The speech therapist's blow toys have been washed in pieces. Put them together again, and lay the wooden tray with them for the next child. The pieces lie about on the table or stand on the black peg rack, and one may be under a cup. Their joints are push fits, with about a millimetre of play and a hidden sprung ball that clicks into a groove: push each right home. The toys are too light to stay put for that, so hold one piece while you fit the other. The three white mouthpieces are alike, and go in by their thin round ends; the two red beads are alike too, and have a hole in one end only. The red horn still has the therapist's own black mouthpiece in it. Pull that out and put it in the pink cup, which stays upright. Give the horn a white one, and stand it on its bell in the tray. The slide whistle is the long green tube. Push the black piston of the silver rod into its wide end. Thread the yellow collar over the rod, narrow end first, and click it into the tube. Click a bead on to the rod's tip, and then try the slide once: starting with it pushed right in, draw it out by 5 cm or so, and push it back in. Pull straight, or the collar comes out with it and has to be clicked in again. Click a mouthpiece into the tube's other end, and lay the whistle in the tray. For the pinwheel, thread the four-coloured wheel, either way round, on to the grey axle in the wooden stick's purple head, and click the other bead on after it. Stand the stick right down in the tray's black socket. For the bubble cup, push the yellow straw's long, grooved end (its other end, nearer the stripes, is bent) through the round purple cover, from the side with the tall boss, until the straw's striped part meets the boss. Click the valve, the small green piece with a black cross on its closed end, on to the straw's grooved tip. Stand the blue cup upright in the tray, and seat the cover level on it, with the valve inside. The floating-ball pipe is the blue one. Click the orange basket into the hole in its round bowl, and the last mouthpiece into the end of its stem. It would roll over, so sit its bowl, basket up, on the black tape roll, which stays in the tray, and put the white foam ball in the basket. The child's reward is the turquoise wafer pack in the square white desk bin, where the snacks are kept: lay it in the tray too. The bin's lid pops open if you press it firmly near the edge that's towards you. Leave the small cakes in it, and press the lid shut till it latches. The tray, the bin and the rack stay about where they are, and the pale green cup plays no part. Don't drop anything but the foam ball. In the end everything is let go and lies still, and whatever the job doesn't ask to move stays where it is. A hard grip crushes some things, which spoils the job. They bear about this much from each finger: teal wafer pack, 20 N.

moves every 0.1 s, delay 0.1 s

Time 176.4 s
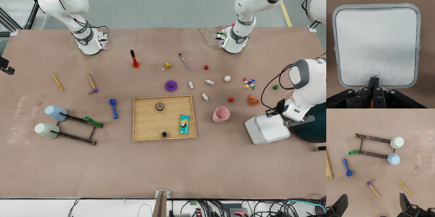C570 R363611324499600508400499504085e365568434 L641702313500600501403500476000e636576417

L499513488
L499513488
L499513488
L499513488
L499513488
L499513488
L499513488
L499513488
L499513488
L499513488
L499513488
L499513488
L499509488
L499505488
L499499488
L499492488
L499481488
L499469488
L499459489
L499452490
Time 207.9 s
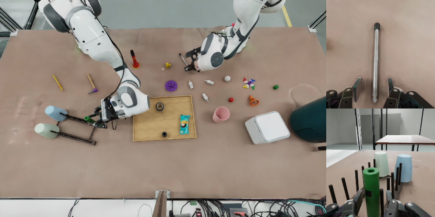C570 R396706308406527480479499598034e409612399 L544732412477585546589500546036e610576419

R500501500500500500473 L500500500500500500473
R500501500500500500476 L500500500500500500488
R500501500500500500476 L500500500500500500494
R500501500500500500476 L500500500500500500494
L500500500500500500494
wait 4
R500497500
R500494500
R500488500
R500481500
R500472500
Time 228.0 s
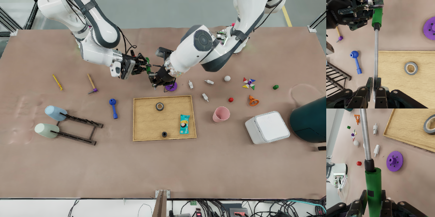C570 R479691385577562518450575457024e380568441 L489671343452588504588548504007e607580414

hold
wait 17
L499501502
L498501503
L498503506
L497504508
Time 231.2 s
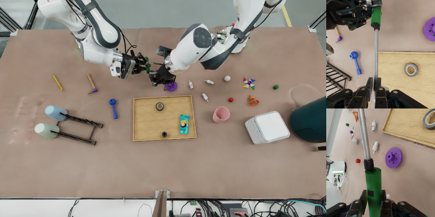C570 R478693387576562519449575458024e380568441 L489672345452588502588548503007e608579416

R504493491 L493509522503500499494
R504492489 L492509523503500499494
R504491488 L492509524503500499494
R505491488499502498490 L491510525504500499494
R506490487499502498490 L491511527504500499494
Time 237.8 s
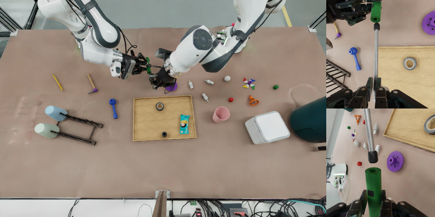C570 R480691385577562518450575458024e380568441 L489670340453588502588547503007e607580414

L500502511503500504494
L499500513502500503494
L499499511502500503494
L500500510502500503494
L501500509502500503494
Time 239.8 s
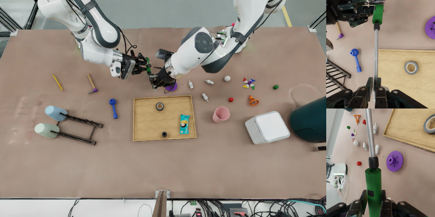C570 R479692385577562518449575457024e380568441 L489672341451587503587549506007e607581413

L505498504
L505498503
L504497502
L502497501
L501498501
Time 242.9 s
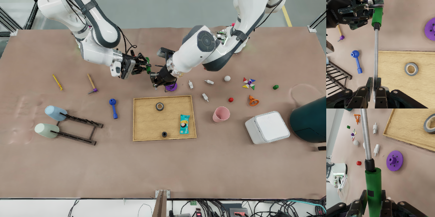C570 R479692385577562518449575457024e380568441 L489671343450587504587550505007e608579415

R500499498 L497507513
R500499498 L497508515
R501498497 L497508517
R501497497 L497508518
R502497496 L496509520
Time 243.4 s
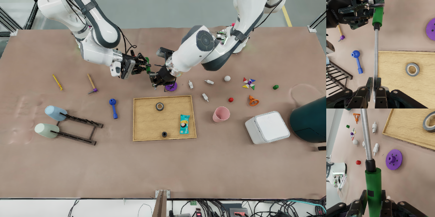C570 R479692386576562518449575458024e380568441 L488672344450586503586550505007e608579415

R502496495 L496509522
R503495495 L496509523
R503495494 L496509525
R504494493 L496510527
R504493492 L495510527
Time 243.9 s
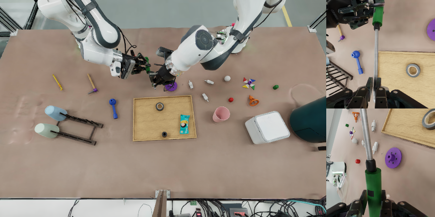C570 R478693387576562519449575458024e380568441 L488673345449586502586551504007e608579415

R504492491 L495511529503500499494
R505492490 L494511530503500499494
R505491489 L494512531503500499494
R505490488 L493512533503501498494
R506490488 L492513534504501498494
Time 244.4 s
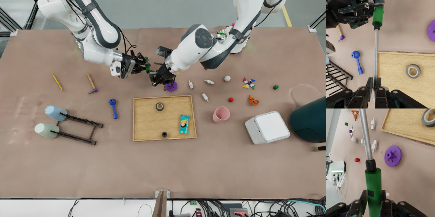C570 R478694388575563519448575458024e380568441 L488674346449586500586551505007e608579416

R506489487498501498490 L492513535504501498494
R506488485498501498490 L500500500500500500494
R507487484498502497490 L500500500
R507487484498502497490
R506491488 L500501504
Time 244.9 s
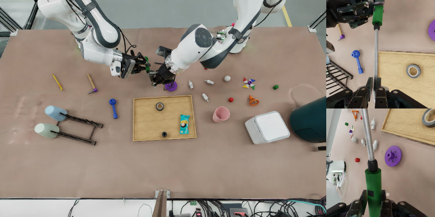C570 R478694388576563519449575458024e380567442 L488674346449586499586551505007e607578417

R506492490 L500503506
R506493491 L500504507
R506493491 L501501503
R506493491 L501499500
R506493491 L502496497501502498493
R506493491 L503494495
R506494492 L503493493501502497493
R504497495 L502493492500502497493
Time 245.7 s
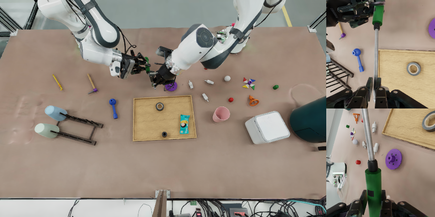C570 R478692386576562518449575458024e379567442 L488672344449586499586551505007e608579417

R503499498 L501495495500502497494
R501502501 L500498498500502498494
R500504502 L499500500499502498494
R500505503 L499501500499502498494
R500505503 L499501500499502498494
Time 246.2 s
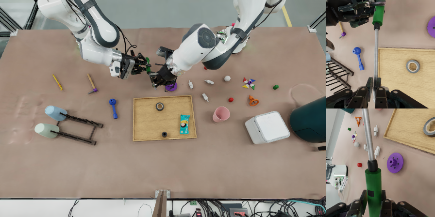C570 R479690384577561516450575457024e379567442 L489670342449586500586551506007e608579416

R500505503 L499501500499502498494
R499505503 L499501500499502498494
R500505503 L499501500499502498494
R499505503 L499501500499502498494
R499505503
R499505503 L500503500
R499505503 L500503500
R499505503 L500503500
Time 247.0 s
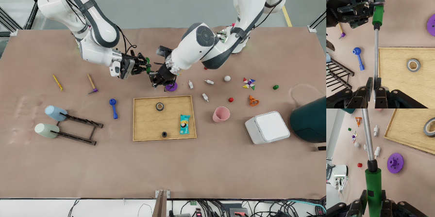C570 R479690384577561516450575457024e379567442 L488670342450587499587550503007e608579416

R499505503 L500503500
R499505503 L500504500
R499505503 L500504500
R499505503 L500503499
R499504502 L500503499
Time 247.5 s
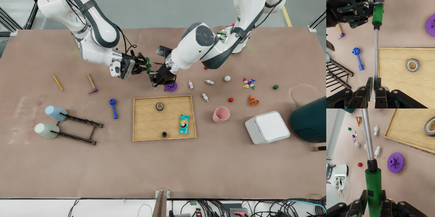C570 R479690384577561517450575457024e379567442 L489670342451587499587549503007e608579416

R499503501 L499503499
R500502501 L499502498
R501500501 L499502497
R502500502 L498501497
R502499502 L498501497
R502499502 L498501497
R502499502 L498501497
R502499502 L499500495
R502499502 L500499492
R502499502 L500499492
R502499502 L500499492
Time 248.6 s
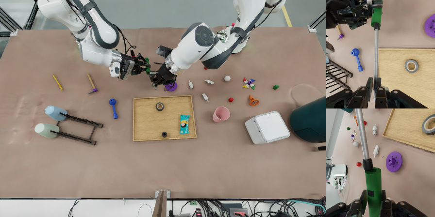C570 R479692384577561517449575458024e380568441 L489670343451587500587549503007e608579416

R502499501 L500499493
L500500493
L500500494
L500500496
L500500496
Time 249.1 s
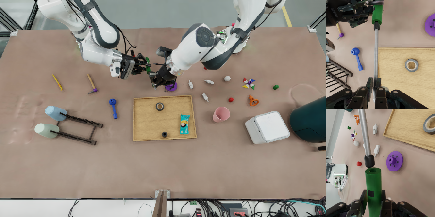C570 R479692385577561517450575458024e380568441 L489670342451587500587549503007e608579416

L500499496
L500499496
L500499496
L500500497
L500500497
L500500497
L499500497
L499500497
L499500498
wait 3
L500501501502500501494
L500503504504500501494
L500503505504500501494
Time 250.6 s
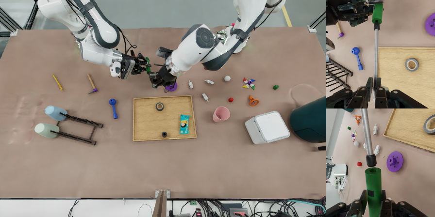C570 R479691385577561517450575458024e380568441 L489670341451587500587549503007e608579415

L498502505504500502494
L496500506503500502494
L495499507502500502494
L495498507
L496498506
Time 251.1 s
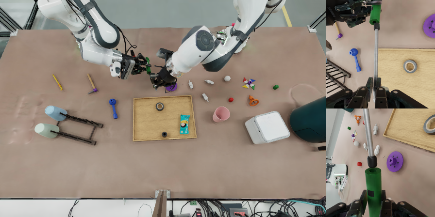C570 R479691385577561517450575458024e380568441 L490672342452587502587548504007e608580415

L497498505
L497498505
L497498505
L497498505
L497498505
L497498505
L497498504
L498499503
L499499503
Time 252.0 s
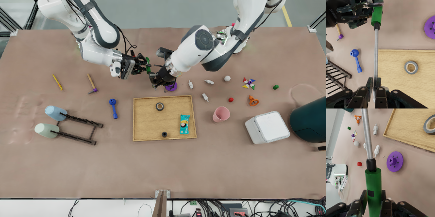C570 R479691385577561517450575458024e380568441 L489671342451587502587549504007e608580415

L499500503
L499500503
L499500503
L499500503
L499500503
L499500502
L500500502
L500501502
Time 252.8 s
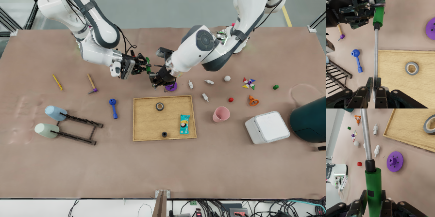C570 R479691385577561517450575458024e380568441 L489671343450587503587549506007e608580415

L500501502
L500501502
L500501502
L500501502
L500501502
L500501502
L501501502
L501501502
L501501501
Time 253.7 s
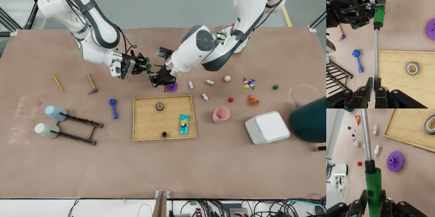C570 R479691385577561517450575458024e380568441 L488671343450587503587550505007e608580415

L501501501
L501501501
L501501501
L501501501
L501501501
L501501502
L501501502
L501501501
L501501501
L501501501
L501501501
L501501501
L502501501
L503501501
L503502502
L504502502
L504502502
L504502502
L503501502
L503501502
L502500502
L502500502
L502500502
L502500502
L502500502
L502500502
L502500502
L502500502
L502500502
L502500502
L502500502
L502500502
L501500503
L501501505
L499502507
L498503509
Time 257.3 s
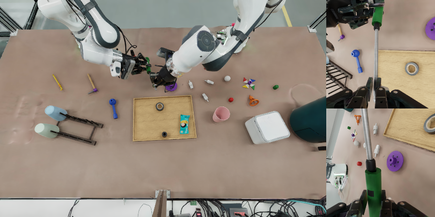C570 R479692385577561518450575458024e380568441 L489672343450586503586550505007e608579415

L498504509
L497505511
R500499498 L496506513
R500498497 L496506514
R500498496 L495506516
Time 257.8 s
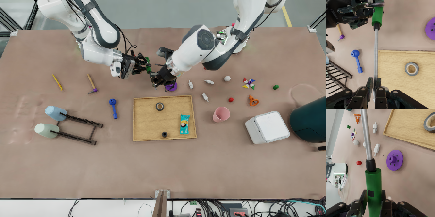C570 R479692386577561518450575458024e380568441 L489672344450586502586550505007e608579416

R500497495 L495507517
R501496494 L494507518
R501495493 L494507519
R501495492 L493508521
R502494491 L493508521
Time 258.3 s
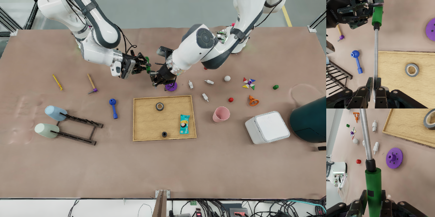C570 R479693387576562519449575458024e380568441 L489673345450586501586550504007e608578416

R502493490 L492509523503501499494
R502493489 L491509525503501499494
R502492489 L491510525503501499494
R503491488 L490510527504501499494
R503491487 L490511529504501499494
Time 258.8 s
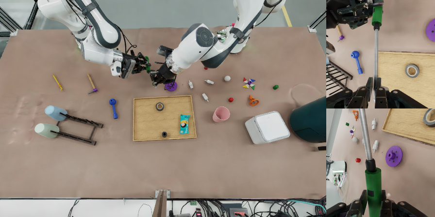C570 R478694388576562519449575458024e380568441 L489673346449586500586551504007e608578417

R503490486 L490511529504501499494
R504489484 L500500500500500500494
R504489483498502498490 L500500500
R504488483498502498490
R503490486 L498501502
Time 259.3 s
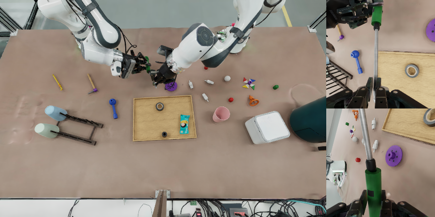C570 R478694388576562519449575458024e380568441 L489673346449586499586551504007e608578418

R503492488 L497502505
R503492489 L496503505
R503492489 L496500502
R503492489 L496497498
R503492489 L496494495500502499494
R502493490 L497491492
R502493491 L497489490
R502494493 L497488488
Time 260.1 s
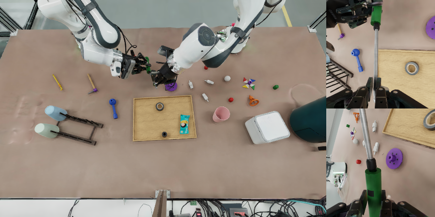C570 R479693386576562518449575458024e380568441 L490672345449586498586551503007e609578418

R501496494 L496490489
R500498496 L495492491
R499499497 L495494492
R499500498 L495495493
R499500499 L495495493
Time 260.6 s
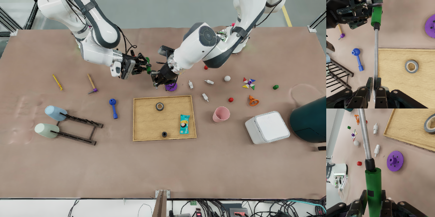C570 R479692385577561518450575458024e380568441 L490671343449586499586551503007e609578417

L495495493
L495495493
L494496493
L494498493
L495501493
R501500503 L495503494
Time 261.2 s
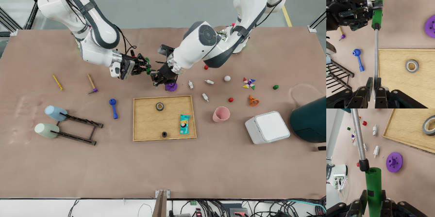C570 R479691384577561517449575458024e380568441 L490669343450586500586550502007e609578417

R501500504 L496503494
R501500504 L496503494
R501500504 L496503494
R501500504 L496503494
R501500504 L496503494
R501500504 L496503494
R501500504 L496503494
R501500504 L497502495
R501500503 L497500496
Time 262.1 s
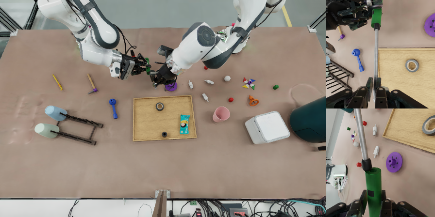C570 R479691384577561517449575458024e380568441 L489670343450587500587550502007e608578417

R500500502 L499498497
L499497497
L500497496
L500497496
L500497497
L501496494
L502494491
L502494491
L502495492
L501496494
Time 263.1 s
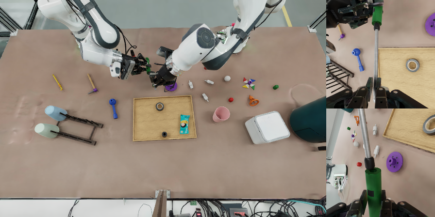C570 R479691384577561517449575458024e380568441 L489670342450587500587550502007e608579416

L501496495
L501496496
L501496496
L501496496
L501496496
L501496496
L501497496
L501498497
L502499498
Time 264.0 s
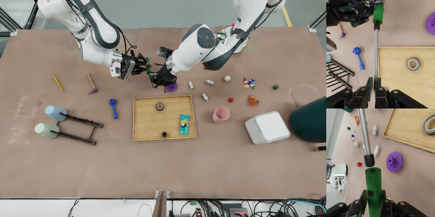C570 R479691384577561517449575458024e380568441 L489669341450587500587550502007e608579415

L501499499
L501499499
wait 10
L502502500
L502505502502501500494
L502508503503501500494
L502510505504502501494
L500510506504502501494
L499508507503502501494
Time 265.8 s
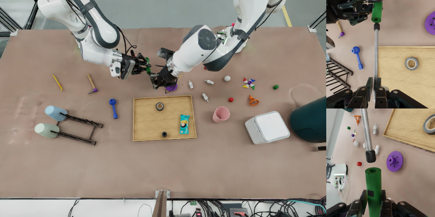C570 R479691385577561517450575458024e380568441 L490670340450587500587550504007e608579415

L497505509502502501494
L496503510502502501494
L497502509502502501494
L498503508
L498503507
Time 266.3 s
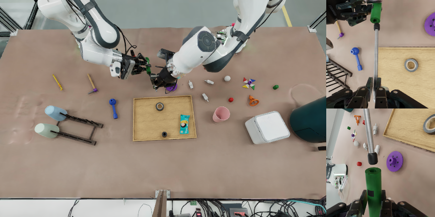C570 R479691385577561517450575458024e380568441 L490671341450587501587550504007e608580414

L498503507
L498503507
L498503507
L498503507
L498503506
L499502505
L500500503
L500499502
L501499502
